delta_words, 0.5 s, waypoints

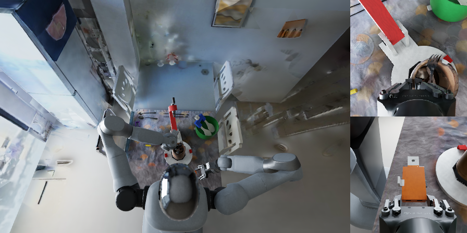R 179 1354 289, -56 83 -6, -12 0 99, 54. L 21 1299 485, 12 96 25, 89 0 -45, 8. Camera 1425, 2 87 50, 100 -2 0

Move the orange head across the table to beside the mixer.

R left 196 down 6 away 19 cw 11 tipright 1 close 41 L right 0 tipaway 0 close 8
